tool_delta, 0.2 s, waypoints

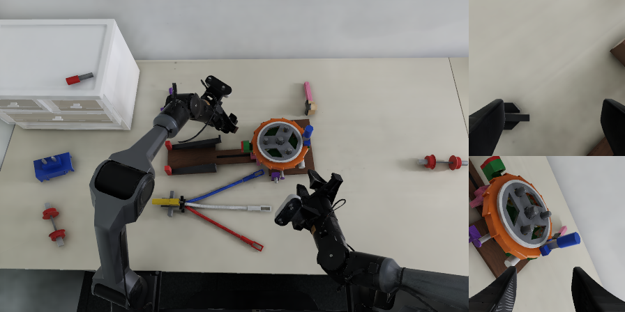R 136 788 248, -13 48 87, 46 -75 48, 41. L -69 896 484, 34 87 35, 77 -5 -63, 73. Camera 989, -4 93 37, 100 4 0

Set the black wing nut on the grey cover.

R500500500500500500501 L487480504502501500501
